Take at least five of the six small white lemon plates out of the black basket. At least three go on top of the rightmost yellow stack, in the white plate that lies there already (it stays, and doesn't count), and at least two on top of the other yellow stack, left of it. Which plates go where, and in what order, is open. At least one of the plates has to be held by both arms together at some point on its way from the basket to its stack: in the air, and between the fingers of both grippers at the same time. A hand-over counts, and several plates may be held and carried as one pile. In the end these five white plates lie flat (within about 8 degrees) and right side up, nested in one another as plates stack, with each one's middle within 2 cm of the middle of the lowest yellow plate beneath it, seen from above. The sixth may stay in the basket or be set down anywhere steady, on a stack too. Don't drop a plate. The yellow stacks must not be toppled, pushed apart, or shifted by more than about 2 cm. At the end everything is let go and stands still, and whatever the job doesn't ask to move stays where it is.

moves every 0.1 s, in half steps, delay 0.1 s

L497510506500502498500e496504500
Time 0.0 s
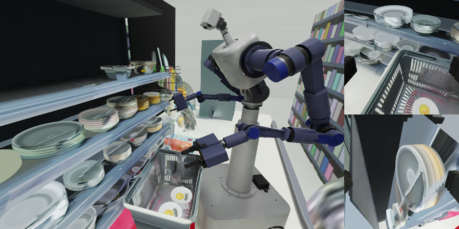C520 R495609606408538491537593503082e644580582 L515598394407537491491500600082e669580411

L485538523501506494500e482514500
L473572545500510486500e464528500
L462604568500516478500e444538500
L454628590499522474500e428546498
L452644607497528470500e412550496
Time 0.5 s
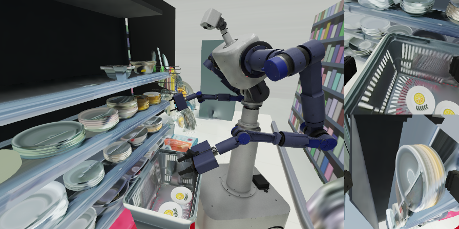C520 R495609606408538491537593503082e644580582 L508625410416554504506502600082e655588410

L455654622496536465500e398550495
L460656628494542463500e384548495
L466650627490548463500e372542494
L477642620488552460500e364534495
L487628603486554460500e358524495
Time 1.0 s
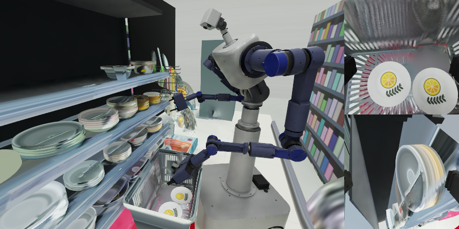C520 R495609606408538491537593504082e644580582 L502663439445579526544501590082e629597409

L495608580486554462500e360512493
L500592556486554464500e358502493
L503570528486550466500e364492495
L503550506488546466500e372482496
L501530490489542469500e380476497
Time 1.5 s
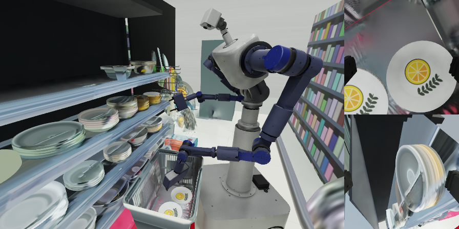C520 R495609606408538491537593504082e644580582 L505687452492595531580488559082e595598407

L498514478491536473500e394472497
L497502472492528477500e412472496
L497494472494520481500e430474498
L494492479495514487500e450480501
L493494487497508494500e468486503
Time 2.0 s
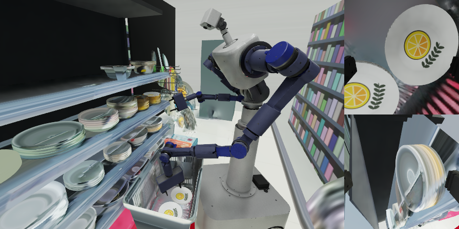C520 R495609606408538491537593504082e644580582 L506689445518595524588473540082e575592406

L494496497e486494502
L498500502
hold
hold
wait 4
R508494501504498502486 L496508500500500500460
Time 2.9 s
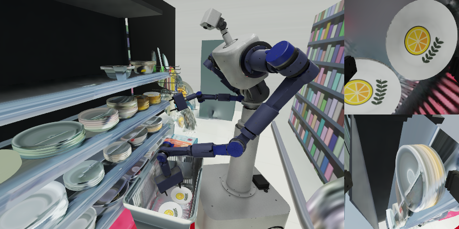C520 R495609606408538491537593504082e645579584 L506689445520595524588472539082e571591406

R516486502505496507486 L494518499500502502460
R518484504505496507493 L492520501500502502460
R518484502505496507500 L494520501500500502474
R516482500507496507500 L494520501498500502487
R516482500505496507500 L496522502498500502494
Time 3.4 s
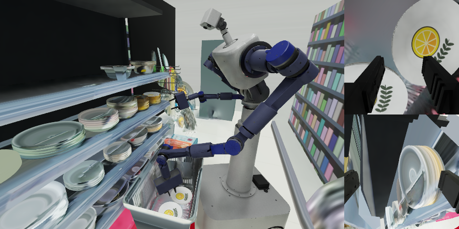C520 R499605607406533490532594511069e651576591 L504694445518596523588474539030e569590408

R514482500505496507500 L494522501
R514482500507496507500 L496522502500500504500
R512480497507496507500 L498520504
R512480497505496507500 L502522504498500502500
R512478497505496507500 L502524504
